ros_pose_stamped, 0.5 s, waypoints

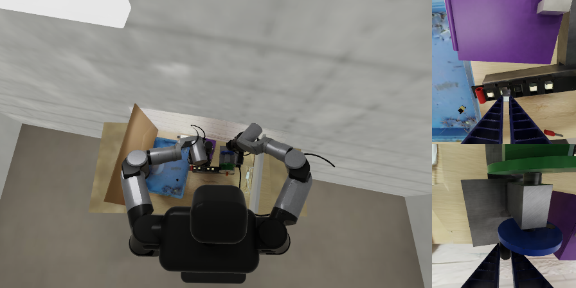R 433 -112 90, 0 17 -99, 2 99 17, 17. L 336 75 90, 0 0 -100, -18 -98 0, 10. Camera 66 -12 1362, 30 0 -95, 2 -100 1
right_pose: {position: {x: 0.4328, y: -0.1117, z: 0.0896}, orientation: {x: -0.008, y: -0.996, z: -0.084, w: 0.001}}
right_gripper: {position: 0.0169}
left_pose: {position: {x: 0.3356, y: 0.0746, z: 0.0896}, orientation: {x: -0.996, y: 0.092, z: -0.002, w: 0.002}}
left_gripper: {position: 0.0102}

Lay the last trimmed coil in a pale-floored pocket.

right_pose: {position: {x: 0.4328, y: -0.1117, z: 0.0899}, orientation: {x: -0.008, y: -0.996, z: -0.089, w: 0.001}}
right_gripper: {position: 0.0000}
left_pose: {position: {x: 0.3279, y: 0.0624, z: 0.0856}, orientation: {x: -0.999, y: 0.041, z: -0.002, w: 0.000}}
left_gripper: {position: 0.0000}
